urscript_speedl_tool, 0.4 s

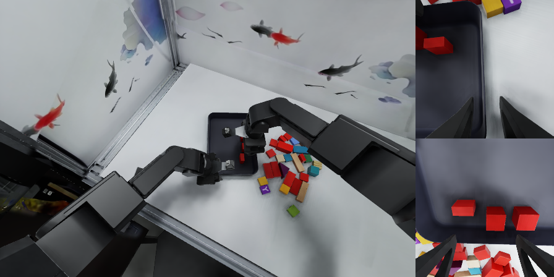R 156 612 316, 2 100 -1, -1 1 100, 74. L 44 648 213, 56 82 5, -5 9 -100, 32. Base. Camera 682, 0 87 49, 100 0 0

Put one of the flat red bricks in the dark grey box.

speedl(in_tool([-0.070, -0.085, -0.020, -0.02, 0.01, -0.11]), a=5) # right
rq_move(49) # right
speedl(in_tool([0.008, -0.010, -0.048, 0.00, 0.00, 0.00]), a=5) # left
rq_move(169) # left
set_base([0.000, 0.000, 0.000])
